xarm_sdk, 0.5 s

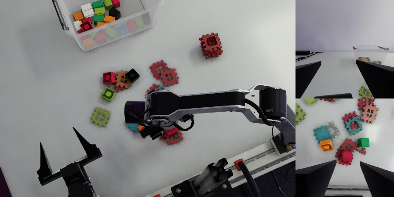R 177 9 82, 1 -15 -99, 11 -98 15, 57. L 239 304 196, 100 5 -7, 5 -100 -2, 88. Camera -57 186 1381, 24 -11 -96, -41 -91 0
right.set_servo_cartesian([177.2, 9.1, 82.5, 171.1, 0.2, 6.1])
right.set_gripper_position(554)
left.set_servo_cartesian([238.5, 304.4, 195.7, -166.4, -85.9, -10.8])
left.set_gripper_position(850)

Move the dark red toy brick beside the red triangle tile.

right.set_servo_cartesian([175.0, 6.1, 68.7, 178.1, -0.2, 4.2])
right.set_gripper_position(410)
